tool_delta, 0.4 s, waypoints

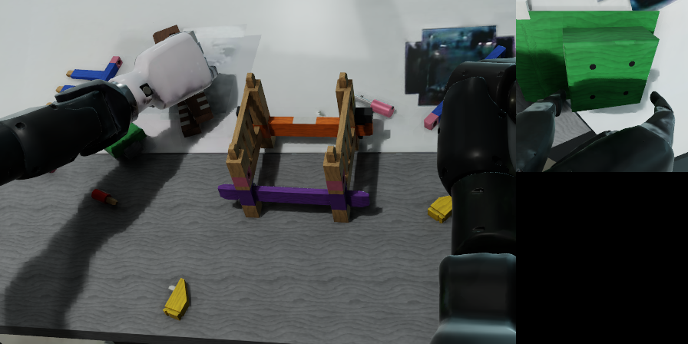R 244 691 598, 34 94 4, 50 -22 84, 84, tips 2 68 175, 4 173 181, -7 91 119, -28 92 121, -46 95 119. L -240 682 734, -21 71 67, 95 0 31, 47, tips 14 96 165, 16 166 170, 22 103 108, 41 105 108, 58 110 105. Camera 720, -15 77 62, 98 19 0

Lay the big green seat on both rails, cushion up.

R504502503499501499461t500504500i500493503 L500500500500500500505i500500500
